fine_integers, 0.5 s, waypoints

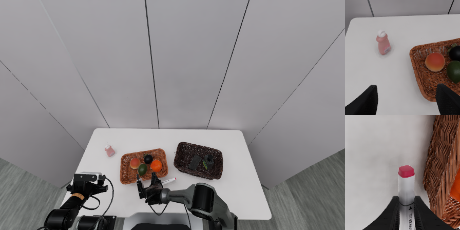R 202 32 70, 46 -2 -89, 85 28 44, 16. L 170 308 281, 79 1 -62, 0 -100 -2, 65. Camera -64 -50 1000, 66 0 -75, 1 -100 1
20182,3236,6988,16345,21746,3796,1621,16963,30776,28132,-28141,131,-13641,6464

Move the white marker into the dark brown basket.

22399,-6012,16121,19170,20783,2300,0,16966,30762,28123,-28131,142,-13627,6456
